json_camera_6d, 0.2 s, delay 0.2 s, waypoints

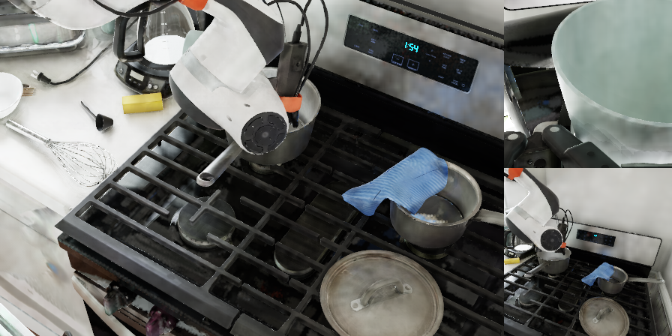R -53 -206 1281, -21 -46 86, -16 88 44, 76. Camera 1008, 0 -69 -73
{"arm": {"position": [-0.053, -0.206, 1.281], "rotation": [0.965, 0.048, 0.259, -0.162, 0.885, 0.437], "gripper": 0.076}}

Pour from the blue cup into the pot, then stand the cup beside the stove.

{"arm": {"position": [-0.044, -0.209, 1.282], "rotation": [0.962, 0.065, 0.265, -0.182, 0.877, 0.445], "gripper": 0.037}}
